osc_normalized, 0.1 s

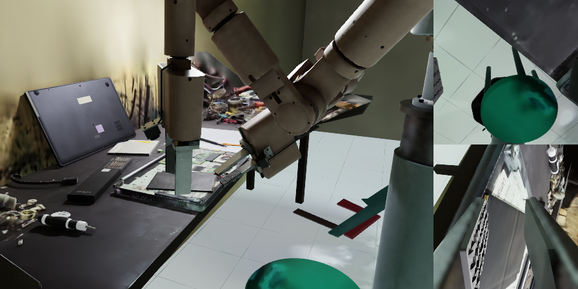R 434 219 48, 60 65 -46, 31 34 89, 22. L 438 413 121, 5 0 -100, 65 -76 3, 82. Camera 141 915 364, 39 -87 -31, -91 -41 0

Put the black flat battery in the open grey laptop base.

[-0.049, -0.027, 0.055, 0.000, 0.000, 0.000, 0.46, 0.000, 0.000, 0.000, 0.000, 0.000, 0.000, -0.98]
